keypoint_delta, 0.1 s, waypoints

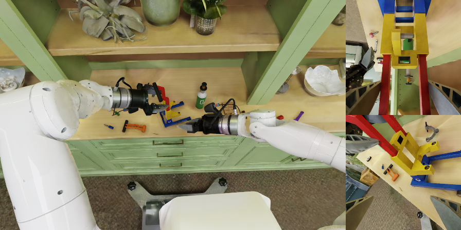R 54 704 355, -82 50 28, 56 61 56, 87. L -38 639 444, 83 48 29, -33 0 94, 63. Camera 809, 0 87 50, 100 0 0

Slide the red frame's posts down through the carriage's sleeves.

R500500500500500500501500500 L500505500514501461487501539
